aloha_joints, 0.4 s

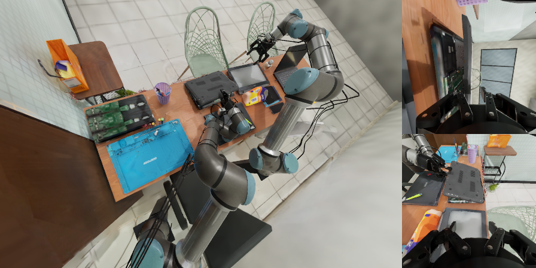R joints 55 -44 47 -73 -67 48, 719 -607 177, -3 50 -87, 100 5 0, 87. L joints -143 -153 -67 17 131 71, 574 -298 111, 94 -17 -30, 31 1 95, 46. Camera 252 203 822, 16 -32 -94, -44 -87 22
[-2.503, -2.679, -1.172, 0.295, 2.280, 1.232, 0.52, 0.962, -0.769, 0.821, -1.281, -1.163, 0.846, 0.99]

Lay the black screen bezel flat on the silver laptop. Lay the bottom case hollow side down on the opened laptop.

[-2.499, -2.666, -1.198, 0.235, 2.250, 1.167, 0.52, 0.962, -0.769, 0.821, -1.281, -1.163, 0.846, 1.00]
